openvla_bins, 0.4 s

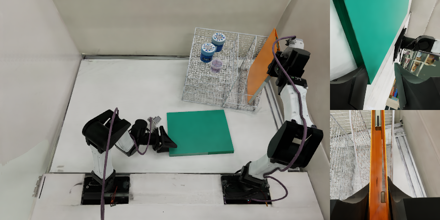R 483 -201 913, 16 -59 79, 98 20 -5, 14. L 36 174 969, 93 7 35, 33 -53 -78, 41. Camera 953, -1 -51 -86

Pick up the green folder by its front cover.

125 137 123 124 126 128 121 128 128 128 128 128 128 120
